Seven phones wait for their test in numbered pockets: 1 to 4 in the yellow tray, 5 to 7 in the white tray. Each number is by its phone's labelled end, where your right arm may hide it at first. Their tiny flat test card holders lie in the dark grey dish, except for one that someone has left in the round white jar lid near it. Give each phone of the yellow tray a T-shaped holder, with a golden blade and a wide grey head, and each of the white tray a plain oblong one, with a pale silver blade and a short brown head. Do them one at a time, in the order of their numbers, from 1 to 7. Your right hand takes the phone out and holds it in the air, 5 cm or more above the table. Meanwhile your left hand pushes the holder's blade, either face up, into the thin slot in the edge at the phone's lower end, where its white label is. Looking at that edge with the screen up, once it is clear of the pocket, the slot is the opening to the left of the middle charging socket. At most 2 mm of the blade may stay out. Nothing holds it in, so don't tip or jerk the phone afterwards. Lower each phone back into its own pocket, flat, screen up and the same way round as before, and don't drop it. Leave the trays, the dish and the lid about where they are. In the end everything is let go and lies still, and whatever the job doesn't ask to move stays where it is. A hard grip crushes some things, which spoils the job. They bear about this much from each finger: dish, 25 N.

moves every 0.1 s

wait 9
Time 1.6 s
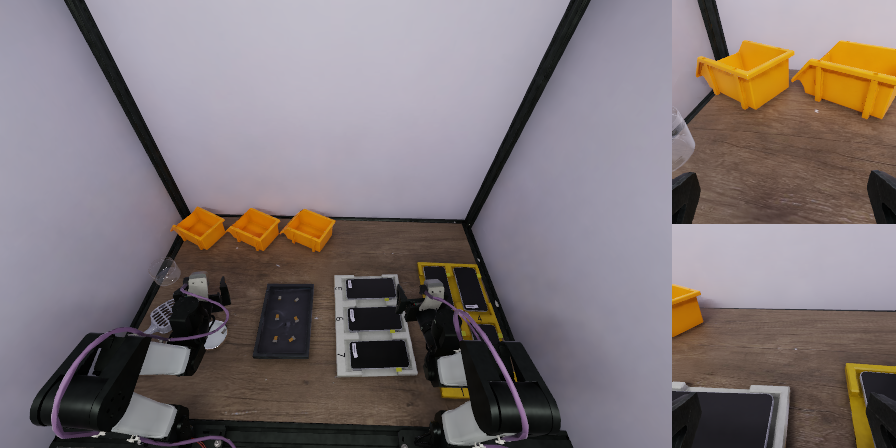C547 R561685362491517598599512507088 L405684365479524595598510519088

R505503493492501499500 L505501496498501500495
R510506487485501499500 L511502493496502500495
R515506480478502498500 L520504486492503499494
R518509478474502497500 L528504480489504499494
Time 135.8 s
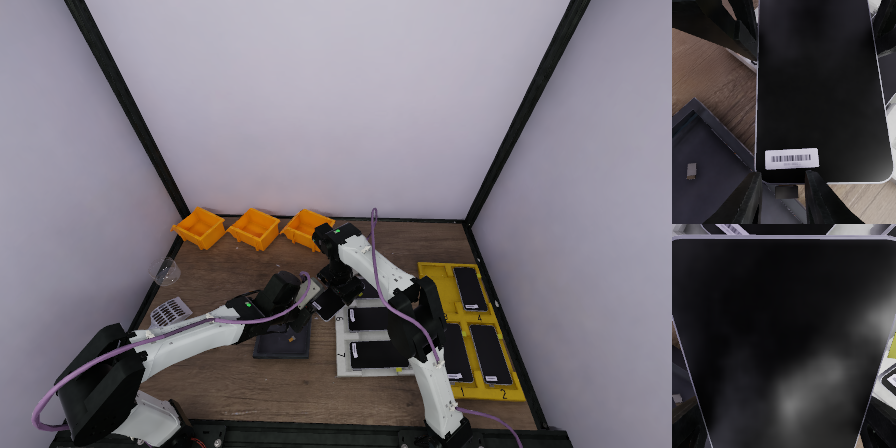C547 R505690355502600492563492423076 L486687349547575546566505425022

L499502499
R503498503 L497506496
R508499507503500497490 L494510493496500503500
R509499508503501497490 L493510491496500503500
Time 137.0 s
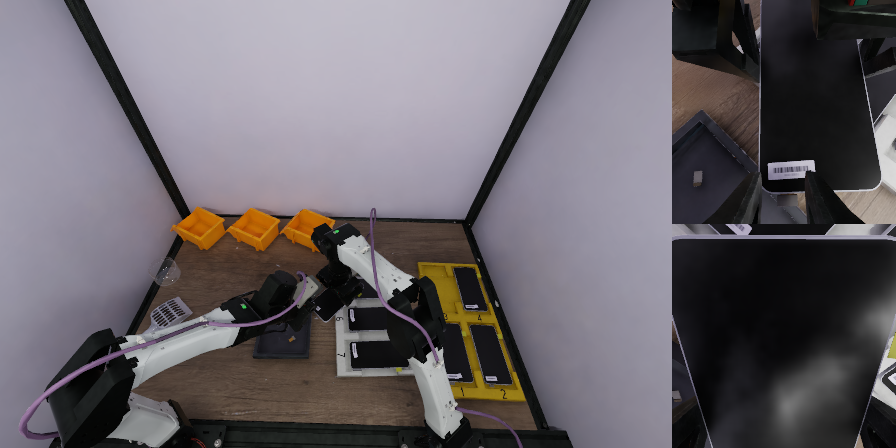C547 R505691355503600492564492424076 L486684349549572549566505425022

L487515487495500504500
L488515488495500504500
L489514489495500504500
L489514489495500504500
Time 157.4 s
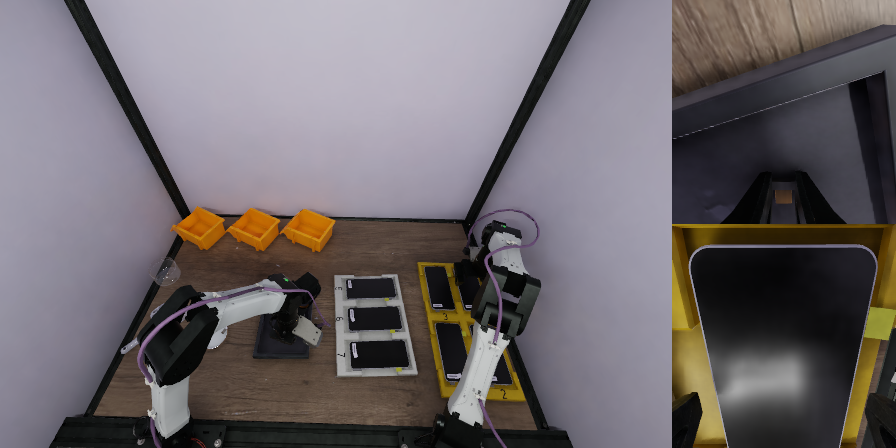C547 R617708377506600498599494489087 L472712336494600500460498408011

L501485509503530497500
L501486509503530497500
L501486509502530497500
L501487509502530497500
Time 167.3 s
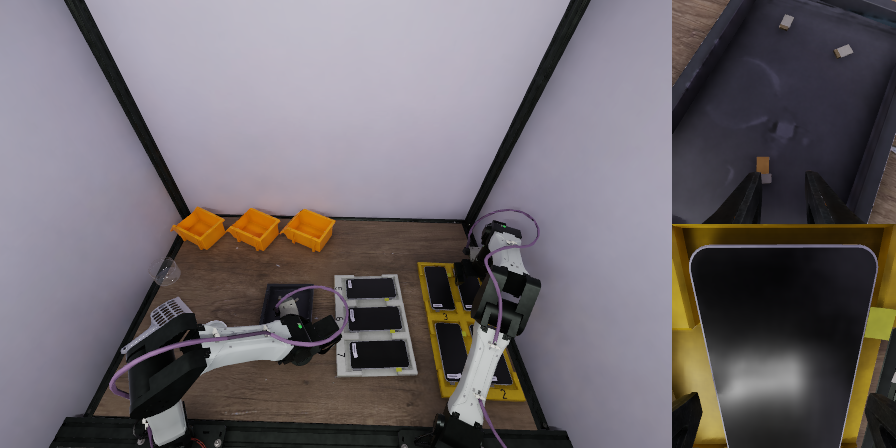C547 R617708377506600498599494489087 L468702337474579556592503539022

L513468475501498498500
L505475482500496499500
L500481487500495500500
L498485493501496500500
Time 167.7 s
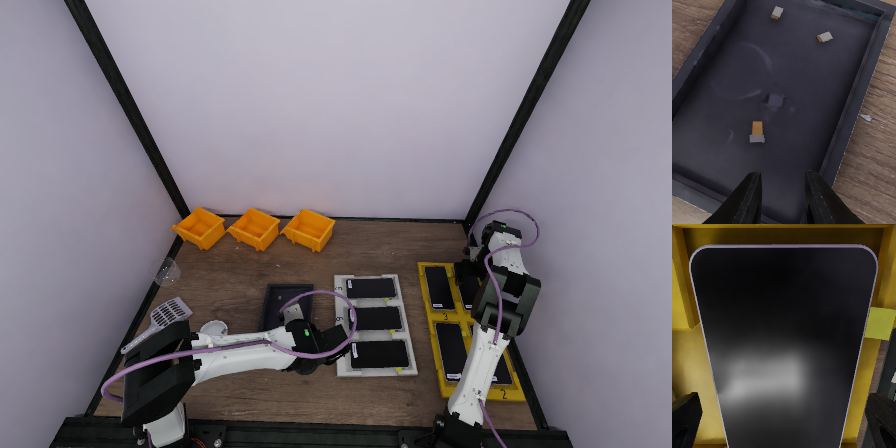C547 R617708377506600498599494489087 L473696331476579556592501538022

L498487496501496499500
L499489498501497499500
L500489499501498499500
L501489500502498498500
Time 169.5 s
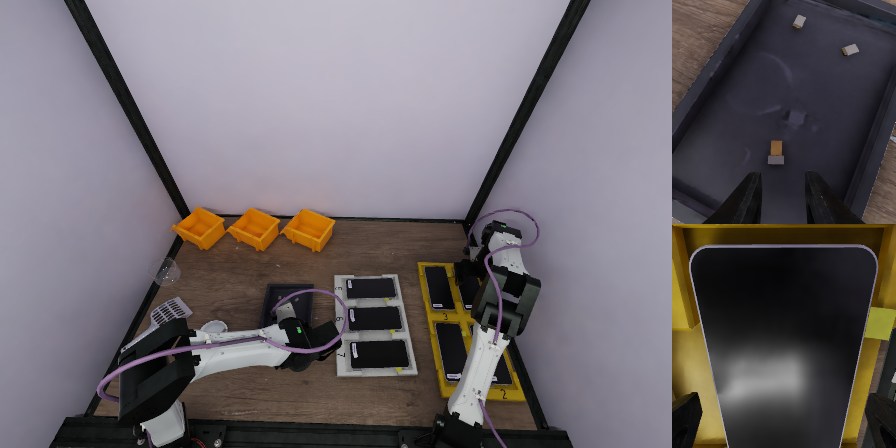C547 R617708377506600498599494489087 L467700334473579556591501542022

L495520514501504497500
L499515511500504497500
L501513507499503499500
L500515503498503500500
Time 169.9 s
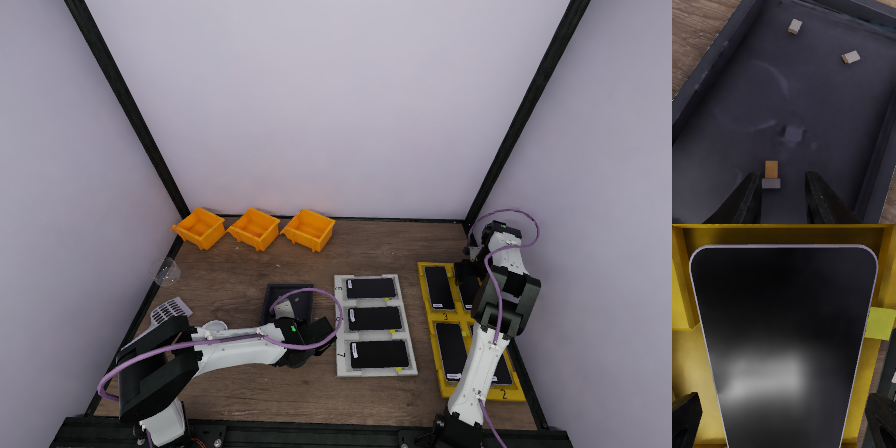C547 R617708377506600498599494489087 L466702337476578558592499540022

L498516499497503502500
L497519498497502503500
L495520496496502504500
L494522496495502504500
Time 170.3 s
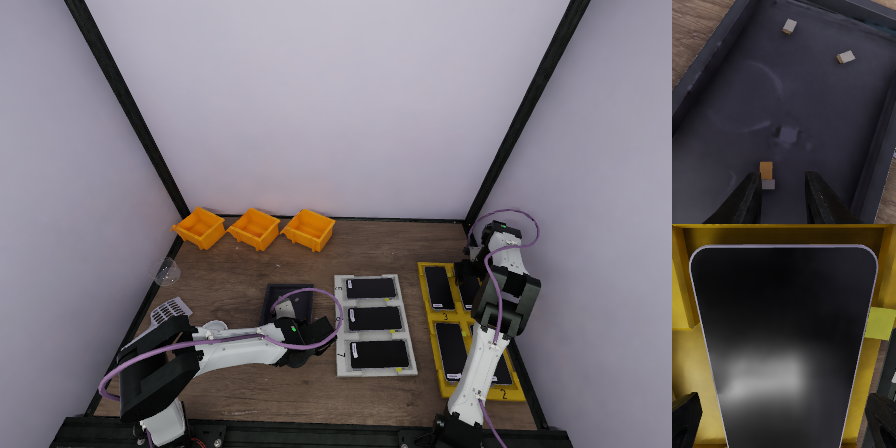C547 R617708377506600498599494489087 L467703337477578558592498539022

L494522495495502505500
L494523495495502505500
L494523495495502505500
L494522495495502504500
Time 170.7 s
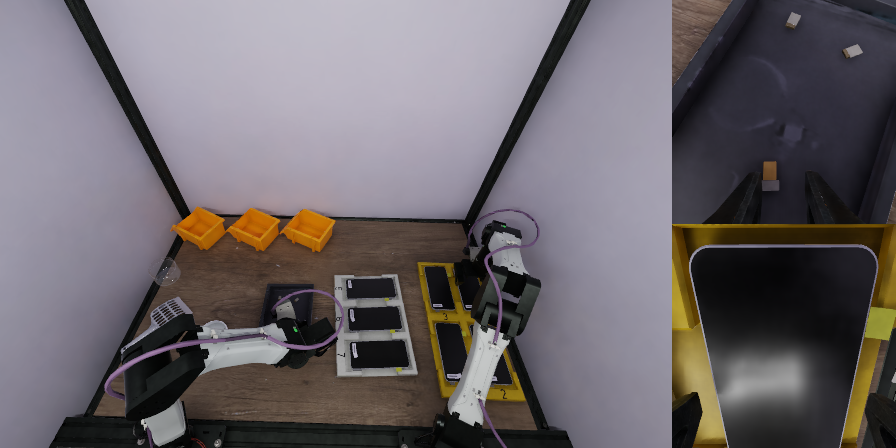C547 R617708377506600498599494489087 L466704337475578557592501539022

L495521495496502504500
L495520495496502504500
L495520495496502504500
L494520496496501504500
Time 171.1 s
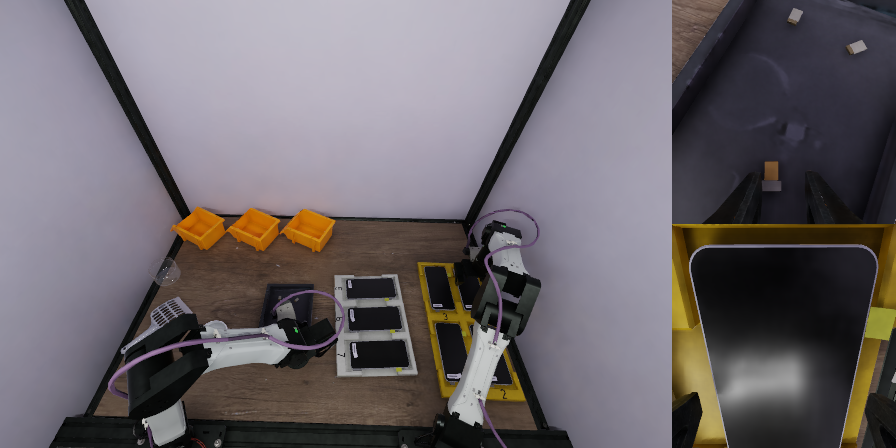C547 R617708377506600498599494489087 L466705337474578557592502539022

L494519496496501504500
L494519496496501504500
L495519496496501504500
L495518496496502503500
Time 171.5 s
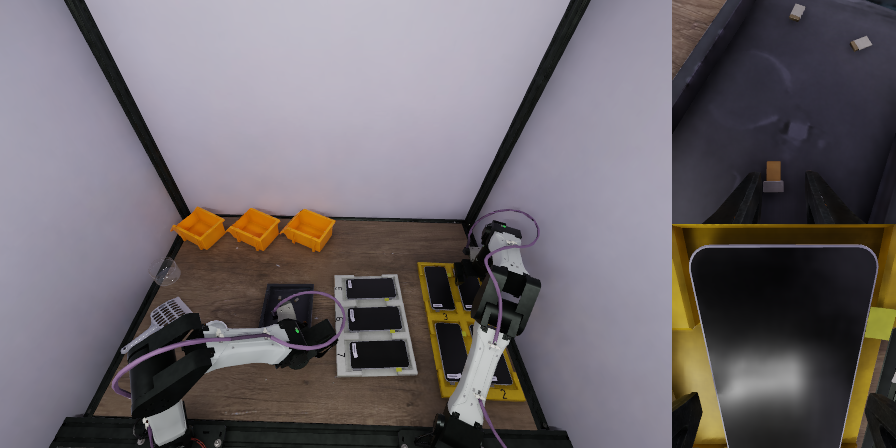C547 R617708377506600498599494489087 L466706337474578556592503539022

L495517496496501503500
L495517496496501503500
L495517495496502503500
L495517495496502503500
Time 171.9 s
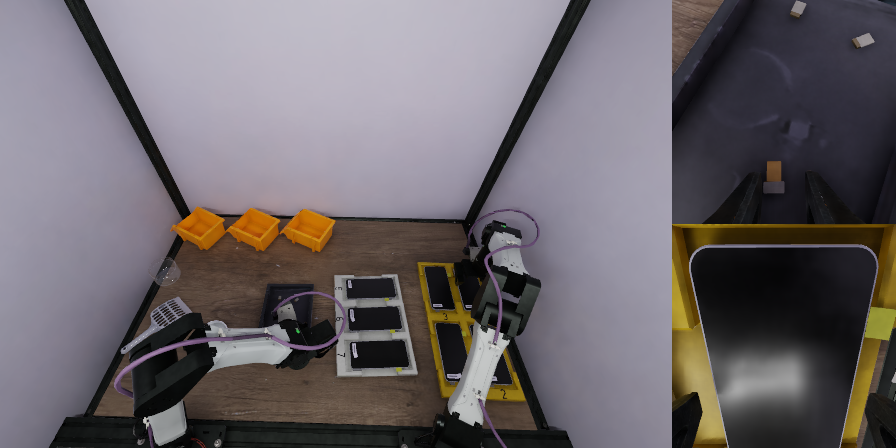C547 R617708377506600498599494489087 L465708337473578556592504539022

L495515496496502503500
L498510497497501501500
L501505498
L502502499
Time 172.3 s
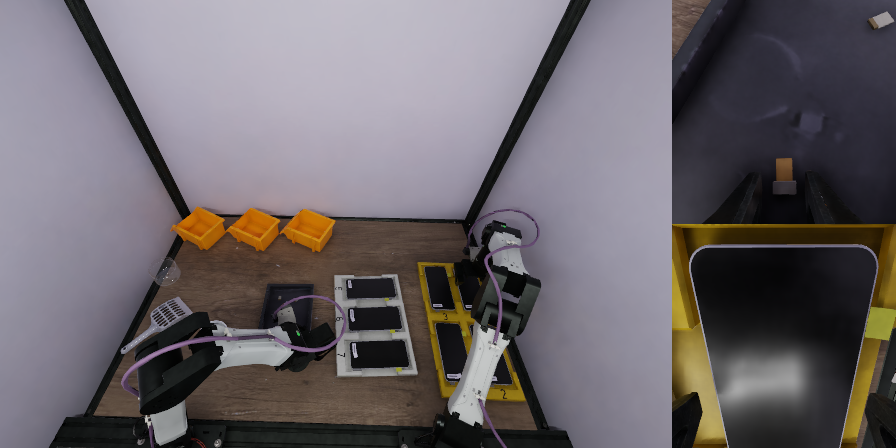C547 R617708377506600498599494489087 L465710336472579555593507537022

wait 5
L500501499
L500502499499500500500
L500502499
hold
hold
hold
L500502499
hold
R500500499 L500501499499500500495
R501500498 L499501499500500501495
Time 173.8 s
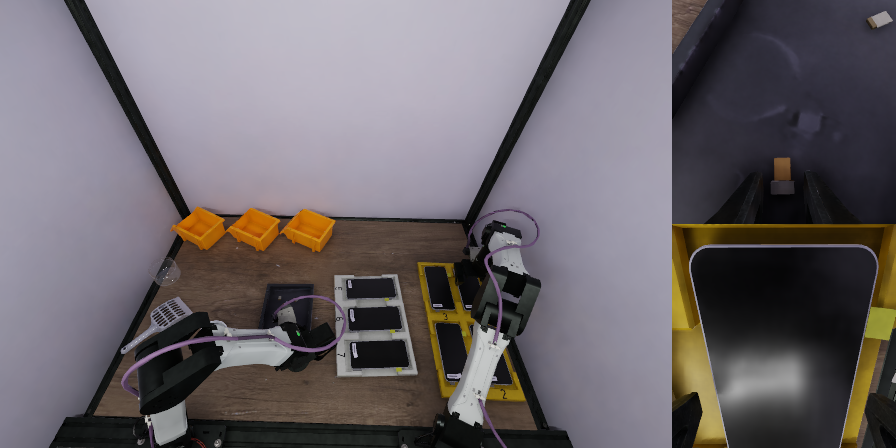C547 R617708377506600498599494489087 L465711336473579555593506537019

R500502498499500500500 L499501499500500501494
R501504498 L498501499499500502494
R501505499499500501500 L498501498499500502494
R501507500 L497501498499500502495
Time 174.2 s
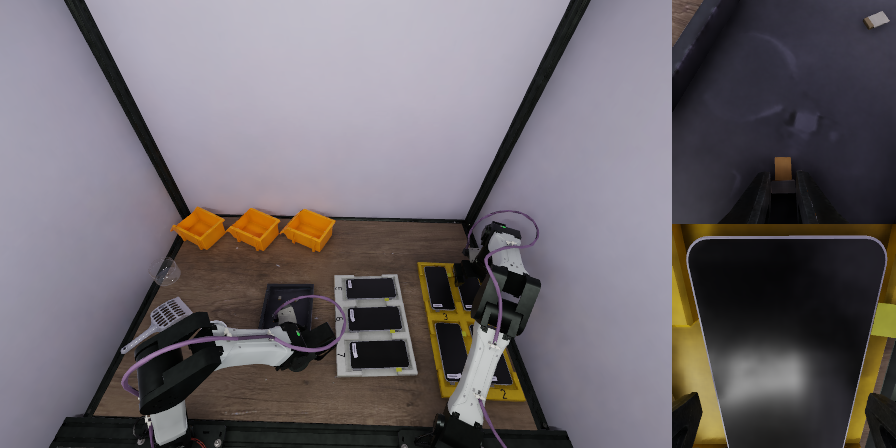C547 R617709377506600497599494489087 L465711336473579555593506537012

R501509500 L498501498499500501495
R502510500498500501500 L498501499499500501495
R502509500 L498501499499500501495
R502508500 L498501498499500502507
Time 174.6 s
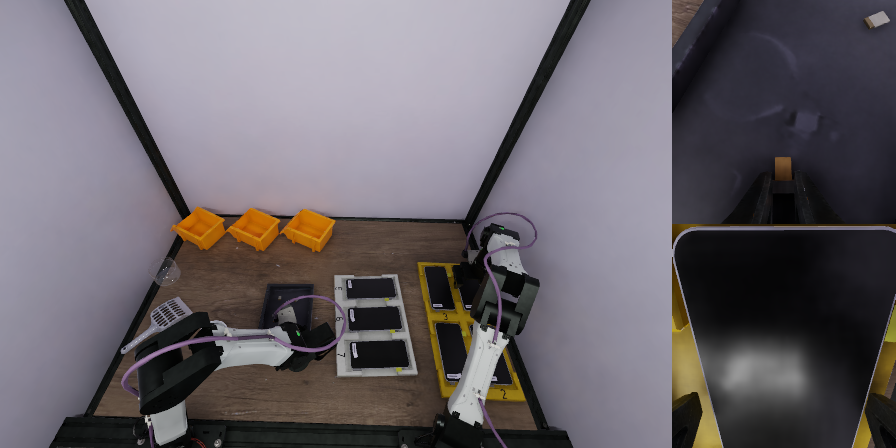C547 R617711376505600495599495489087 L465711336473579555593506537011

R503503503 L498501499
R503499504 L498501499
R503499504
R503499504
R503499504
R503499504
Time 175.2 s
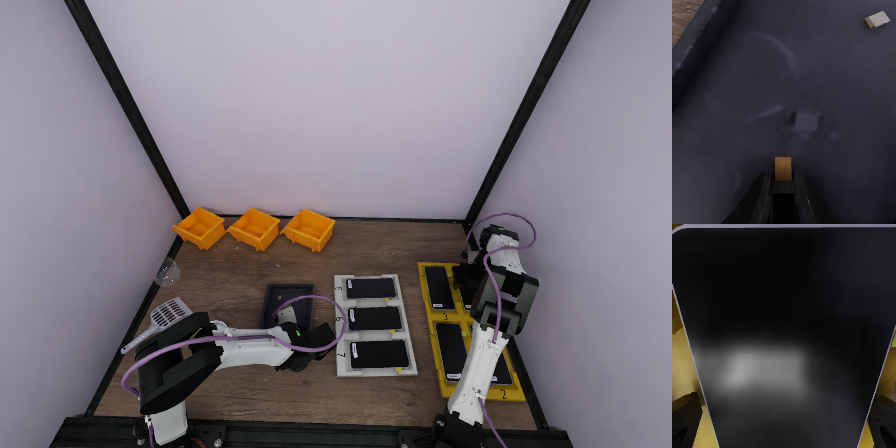C547 R617712376505600495599495489087 L465711336473579555593506537011

R503499503
R502499501
hold
hold
hold
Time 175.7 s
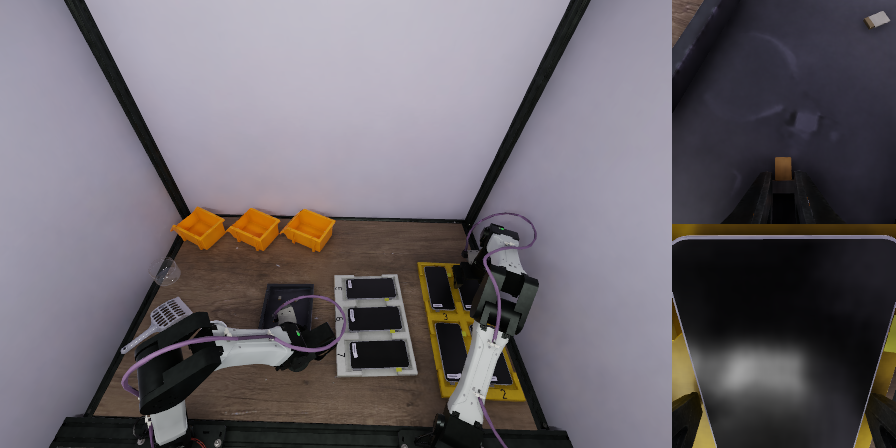C547 R617712377505600496599495489087 L465711336473579555593506537011

R501500499500500500460 L499498500500500500500
R500500500500500500460 L500496500
R500495500500500500460 L501492501501499498500
R500490499500500500460 L502488502502499496500
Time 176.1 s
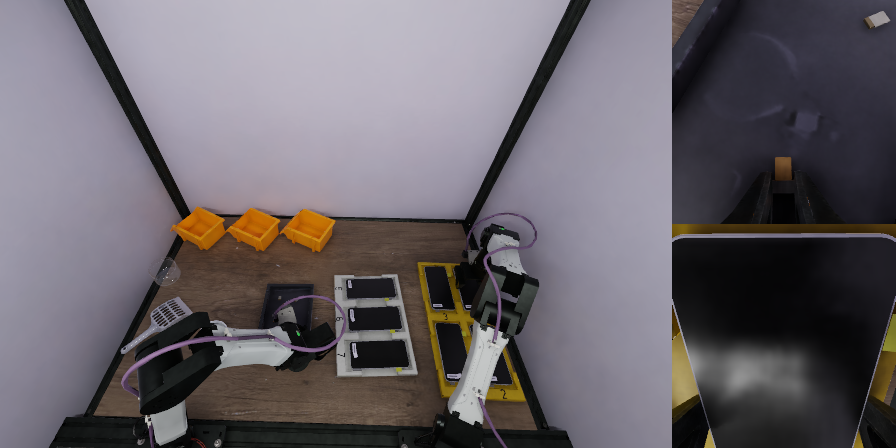C547 R617712377505600495599495489076 L465711336473579555593506537011

R500476500500500500460 L502483502502506497500
R500463501 L502479502502512497500
R488458498500502499490 L502475501502518497500
R476460493500505500490 L503472505504521497500
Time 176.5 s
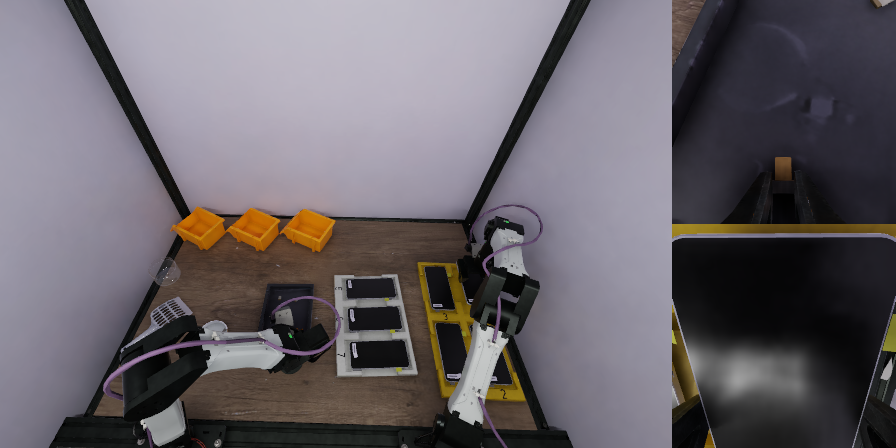C547 R618705378505600497599494488076 L463710333477582553596509527011

R460473486498507501490 L509470510506520495500
R450473485499510500490 L512471513507518495500
R444469490502510498490 L513473513507517495500
R445468496505512497490 L512475513507516496500
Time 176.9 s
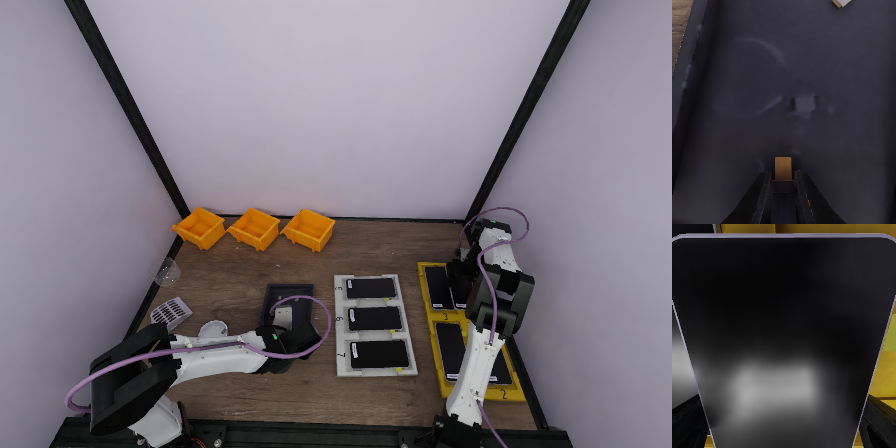C547 R604703372502599489598496483076 L463706334487583554599509510011

R448472497507513497490 L511475512507516496500
R452476496506515497490 L512474512508515495500
R466481497506512498490 L512476512508511495500
R466481499506512498490 L512475513508511495500
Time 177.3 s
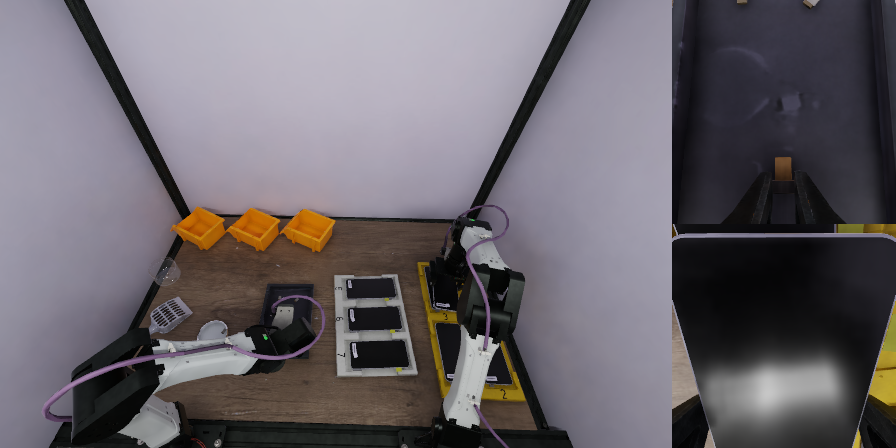C547 R590700370503599489597494475076 L464704334494584554600509496011

R463482497506512498490 L513475513508511495500
R456481494505513498490 L512474514508513494500
R464480495505511498490 L511475513509510494500
R461479496506511498490 L512475513509510494500
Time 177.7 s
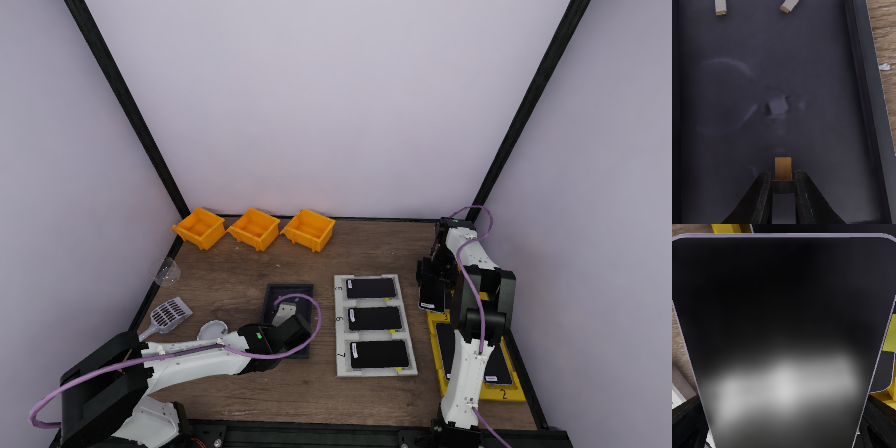C547 R579700369503599489594493467076 L466703334501584554598509485011

R461480495506512498490 L514475513508511494500
R456482492505514498490 L515474513508513494500
R466482494505511498490 L512475513508510493500
R463482494505511499490 L513474513509510493500
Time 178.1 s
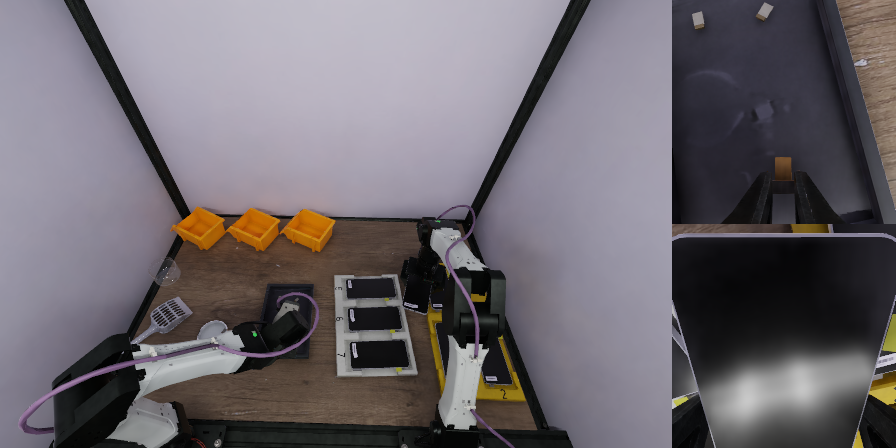C547 R568698367504599489591492460076 L467701335507585552596508474011

R463483492505512499490 L513474513509511494500
R458483490504514499490 L514473514509513494500
R466483492504511499490 L513474514509510494500
R462482492505511499490 L514473514509510493500
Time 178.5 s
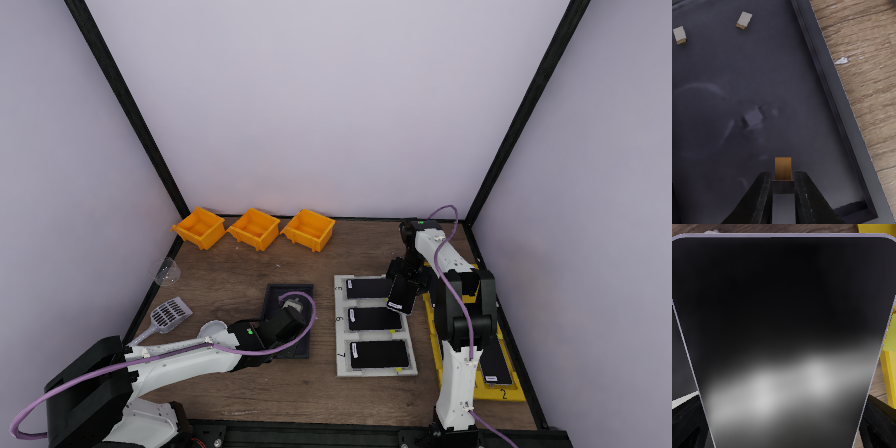C547 R556698366504599489588492453076 L469700335512586550593508464011

R462483490505512499490 L514473513509511493500
R458482489505514499490 L515471514509513493500
R467482491504511499490 L514471514510510493500
R464483490504511499490 L515470514510510493500
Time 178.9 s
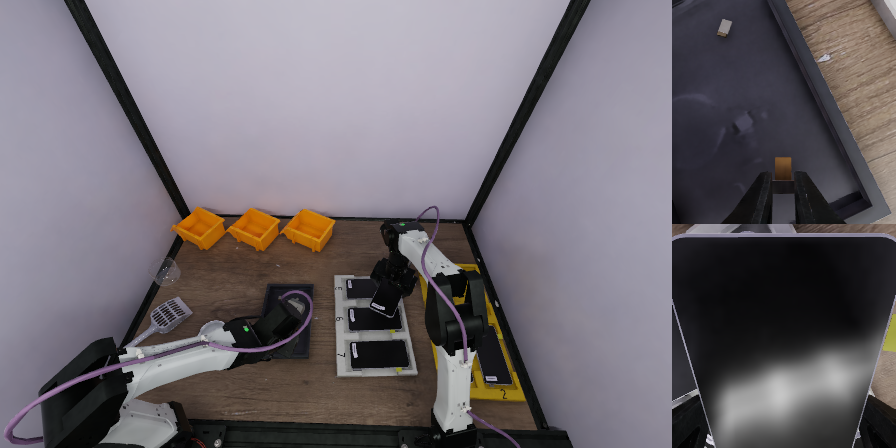C547 R545697363504599489584491446076 L470699335518586547589507454011

R464482491504512499490 L516469514510511493500
R458481492505514499490 L517468516509513492500
R467481494505511499490 L515467517510510492500
R463481494505511500490 L517466517510511492500
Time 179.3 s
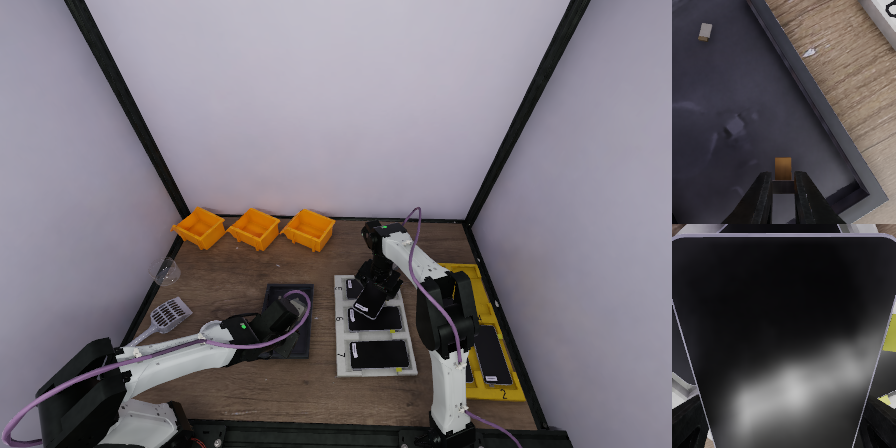C547 R533696361503599490579492440076 L471699335522588543583506445011

R464483493504512500490 L519464517511512492500
R459483492503514499490 L521461518511513491500
R456485491502514499490 L521459520511514491500
R457489489501512499490 L522458521511514491500
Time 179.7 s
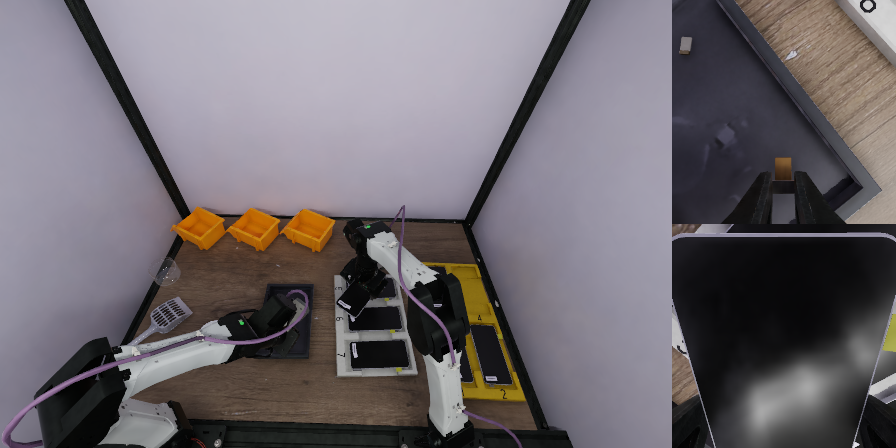C547 R523692360502600493574494433076 L472699335527588539577505437011

R467495489500512498490 L521460520511514491500
R479496490499511498490 L518464518510511492500
R483495493500509498490 L518467518510508493500
R485493495500508498490 L518468519510505494500
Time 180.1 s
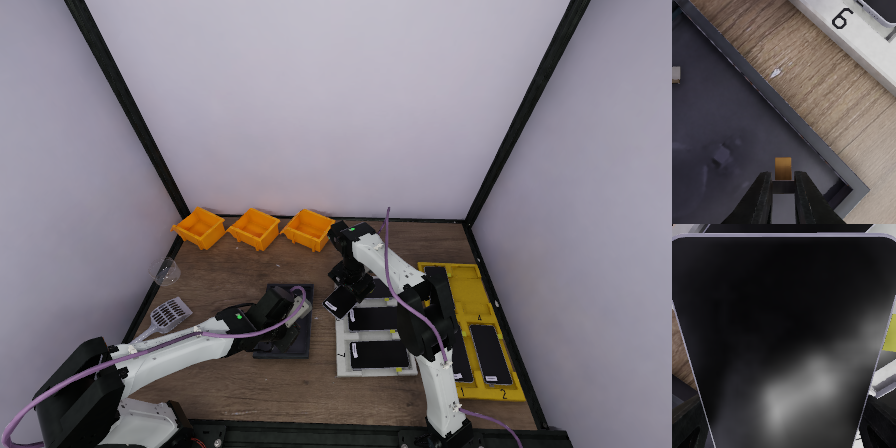C547 R513692358502600492568493427076 L475696337534587536569503428011

R485493495501506499490 L519468521510503494500
R486494493501505499490 L518471521509502494500
R488495493500504498490 L516472519509501494500
R491495494500504498490 L514473518509500494500
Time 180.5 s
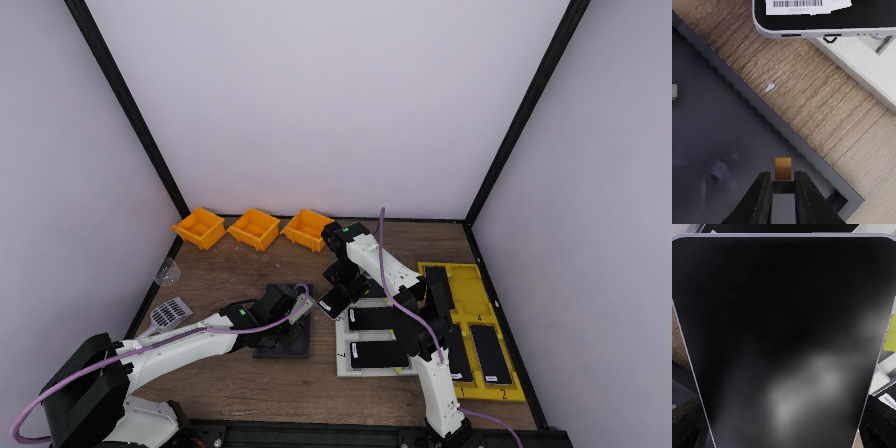C547 R509692357501600492566493425076 L477695338535587536568503426011

R491495495501504498490 L514473519509500494500
R491495495501504499490 L516472520509500494500
R491495494501503499490 L516472521509499494500
R493495496 L514472519509499494500
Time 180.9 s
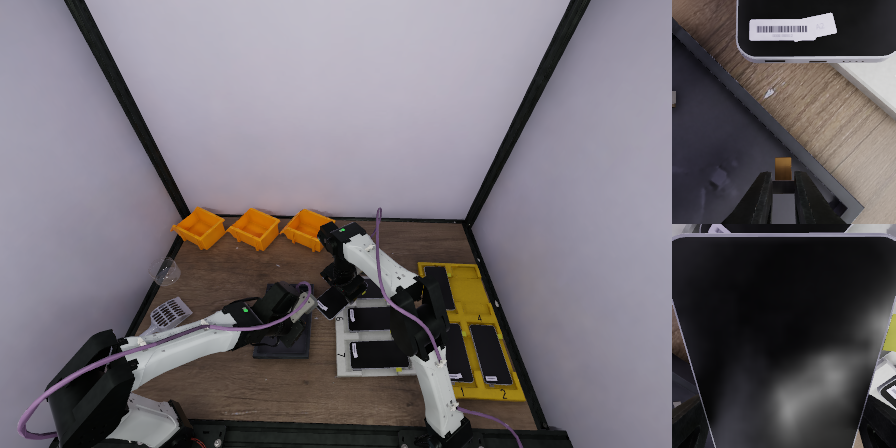C547 R507691357501600492564493423076 L479695339535587535567503426011

R495495496 L512473517509499494500
R497495497 L511473516509499494500
R497495497 L511473516509499494500
R497495497 L511473516509499494500
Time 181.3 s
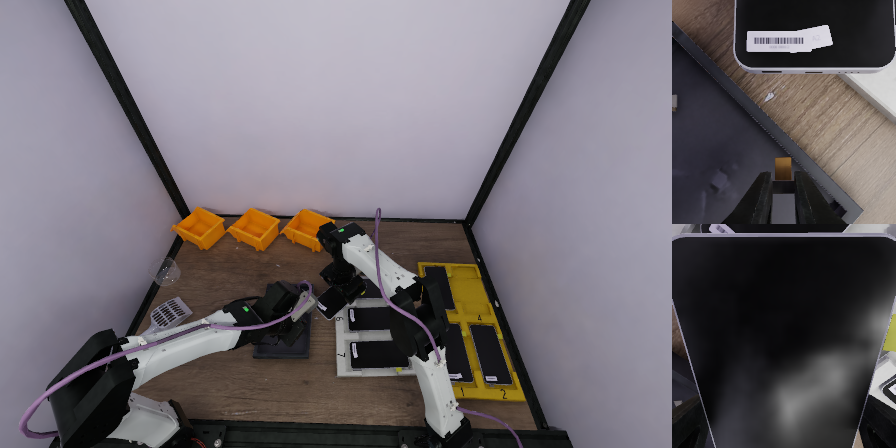C547 R507691357501600492564493423076 L479693340536586536567503426011

R497495497 L510475515509499494500
R497496497 L507480512508499495500
R499497498 L504486508506500497500
R501498500 L502489506505500498500
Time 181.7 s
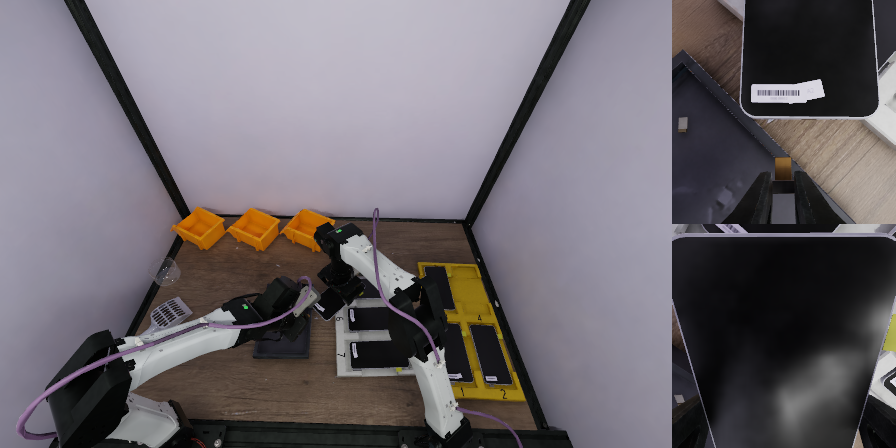C547 R506691356501600492563493423076 L481689342539583540568504426011

R503498501 L501492504503500499500
R503498502 L501496503
R502498502
R502498502
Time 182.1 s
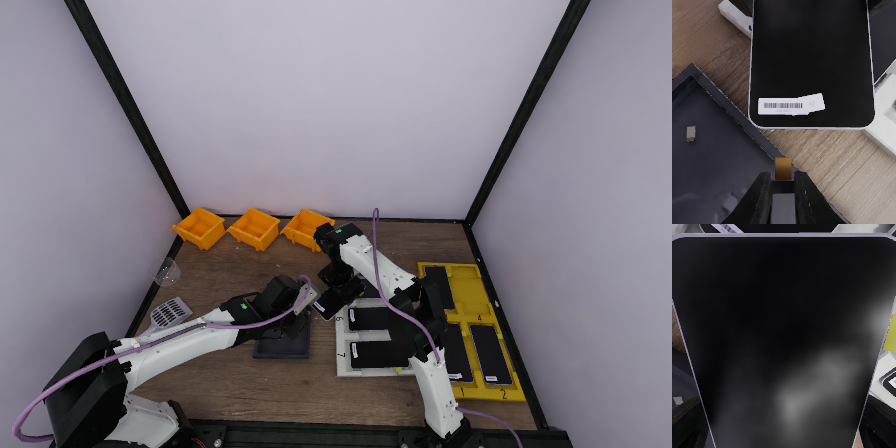C547 R506691356502600492563493423076 L482687343540581542568505426011

R501498501 L499502500
R501498501 L499502499
R501498501 L499502499
R500498501 L499502499
L499502499
R499498500 L500502499
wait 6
L500502500500500499490
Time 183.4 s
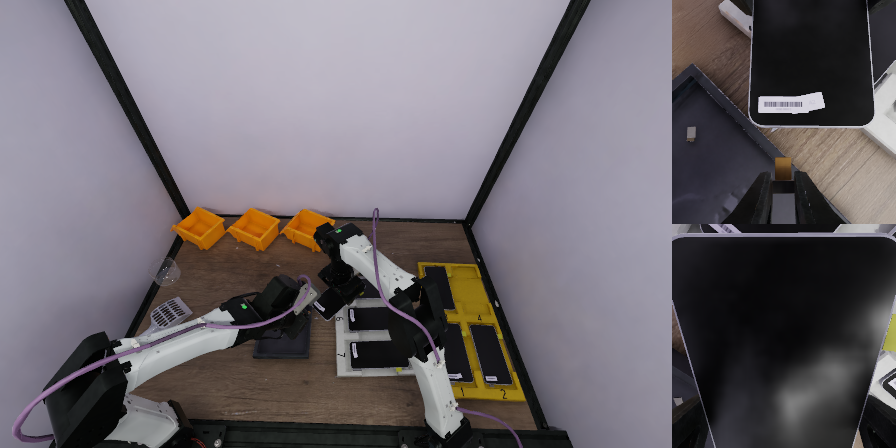C547 R506691356502600493563493423076 L482687343540581542568505426011

L500503501501501498490
L500504501502502497490
L500505502503503496490
L499507500503503496490
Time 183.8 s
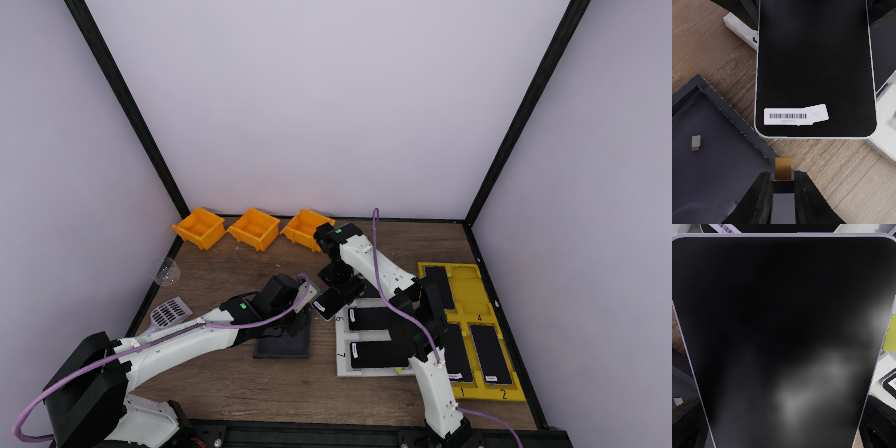C547 R506691356502600493563493423076 L482687345542579544568506426011

L498510497502504496490
L499508497502504495490
L499506497503504495490
L500504498503504495490
